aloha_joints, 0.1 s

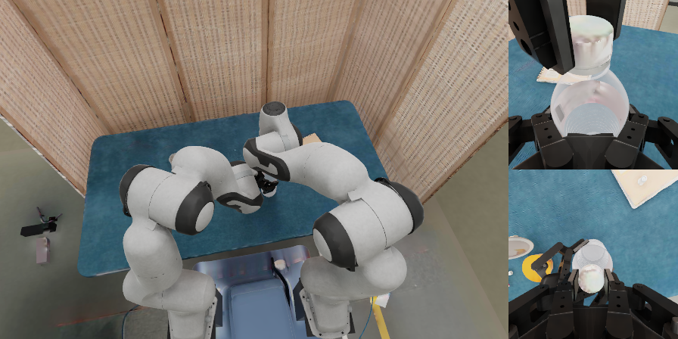R joints -5 -6 25 -136 4 131 -16, 456 -77 233, 1 0 -100, -18 -98 -1, 30. L joints -12 13 -20 -139 -135 150 115, 455 -84 131, 42 -71 -56, -87 -50 -1, 65. Camera -147 10 1235, 50 -2 -86, -6 -100 -1
[-0.208, 0.227, -0.342, -2.428, -2.350, 2.615, 2.013, 0.76, -0.083, -0.110, 0.434, -2.377, 0.063, 2.287, -0.287, 0.35]

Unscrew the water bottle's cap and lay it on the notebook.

[-0.206, 0.232, -0.342, -2.429, -2.345, 2.613, 2.005, 0.30, -0.050, -0.102, 0.402, -2.373, 0.049, 2.277, -0.794, 0.00]
